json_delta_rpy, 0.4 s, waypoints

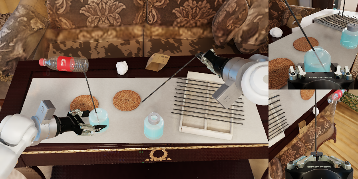R 730 -180 277, 84 32 -43, 12 68 73, 2. L 673 143 34, 51 -70 -50, -81 -58 0, 68. Camera 8 -3 886, 69 2 -72, 1 -100 -2

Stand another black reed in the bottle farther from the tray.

{"right": {"position": {"x": -7.1, "y": 141.3, "z": 50.8}, "rotation": {"roll": -20.2, "pitch": -8.2, "yaw": 19.3}, "grip": 0.00}, "left": {"rotation": {"roll": 0.0, "pitch": 0.1, "yaw": 0.1}, "grip": 0.56}}
